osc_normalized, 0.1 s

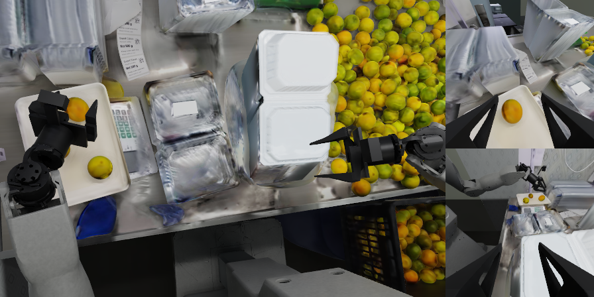R 377 -41 283, -4 91 -41, 100 4 1, 67. L 548 457 198, 85 -26 -46, -30 -96 0, 77. Base. Camera 329 296 901, 13 -21 -97, -9 -98 20

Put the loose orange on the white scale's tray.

done
